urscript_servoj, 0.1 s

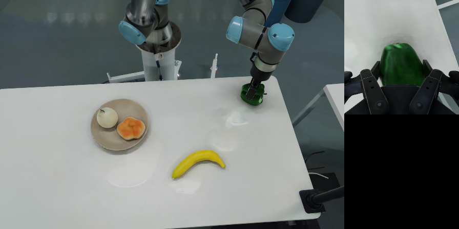R joints 165 -107 -113 -50 89 178, 263 472 37, 0 0 -100, -97 22 0, 76. Camera 883 277 854, -47 -10 -88, -23 97 1
servoj([2.8776, -1.8659, -1.9783, -0.8746, 1.5586, 3.1027])
rq_move(35)

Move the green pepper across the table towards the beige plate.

servoj([2.8751, -1.8482, -1.9760, -0.8949, 1.5590, 3.1002])
rq_move(110)
